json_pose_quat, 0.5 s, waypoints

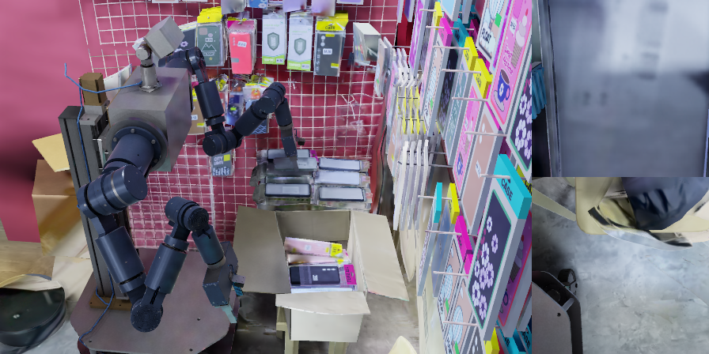R 306 -438 857, 29 0 -96, -3 -100 -1, 92. L 428 298 853, 25 2 -97, 10 -99 0, 76. Camera 493 -1502 2016, -8 82 -56, 100 10 0
{"right": {"position": [0.306, -0.438, 0.857], "rotation": [0.000, -0.989, 0.016, -0.148], "gripper": 0.092}, "left": {"position": [0.428, 0.298, 0.853], "rotation": [0.006, -0.991, -0.052, -0.125], "gripper": 0.076}}

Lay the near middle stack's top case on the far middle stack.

{"left": {"position": [0.440, 0.298, 0.887], "rotation": [0.005, -0.991, -0.052, -0.127], "gripper": 0.058}}
